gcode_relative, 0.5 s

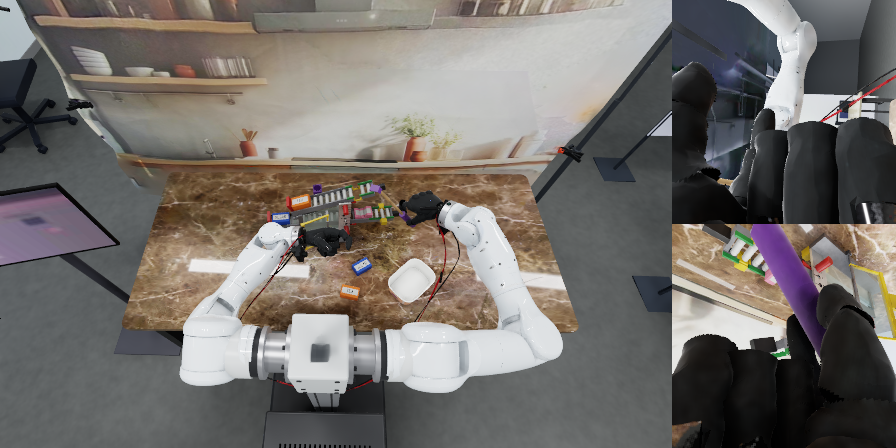R 474 -245 278, -16 65 -74, -96 -27 -3, 18, tips 13 -129 205, 18 -157 188, -24 -127 100, -12 -128 91, 9 -120 81. L 330 -28 315, -71 -41 57, 29 -91 -29, 44, tips -34 116 205, -20 168 200, -28 125 101, -16 123 93, 2 118 87. Camera -164 -33 1264, 53 1 -85, 3 -100 0

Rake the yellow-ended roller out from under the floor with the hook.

T1 G91 G1 X-38.9 Y42.3 Z27.9 A10.8 B11.2 C7.5 S0.0
T2 G91 G1 X0.0 Y0.0 Z0.0 A0.0 B0.0 C0.0 S43.1
